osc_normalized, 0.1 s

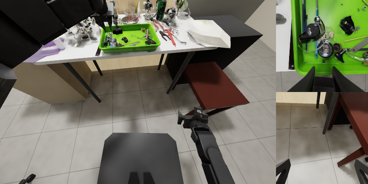R 385 -278 -161, 83 -11 -55, -3 -99 15, 99. L 741 186 132, 36 3 -93, 10 -100 0, 27. Base. Camera 221 24 356, 51 0 -86, 1 -100 1

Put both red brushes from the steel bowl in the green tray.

[0.000, 0.000, 0.000, 0.000, 0.000, 0.000, -0.98, 0.000, 0.000, 0.000, 0.000, 0.000, 0.000, 0.43, 0.030, -0.010, 0.000]
